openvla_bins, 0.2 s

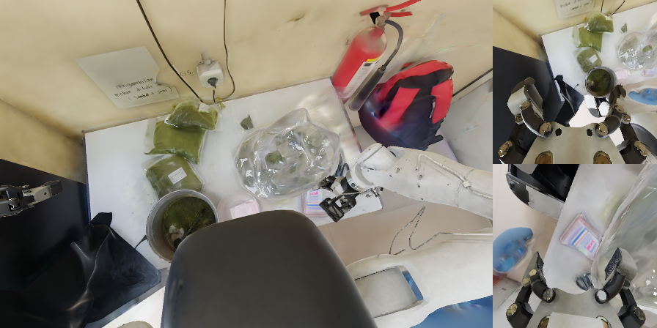R 277 128 838, -34 53 78, -64 -73 22, 120. L -402 37 442, 1 -31 95, 100 0 -1, 120. Camera 951, 0 -27 -96

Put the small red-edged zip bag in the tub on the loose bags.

126 131 140 122 109 94 255 128 128 128 128 128 128 255
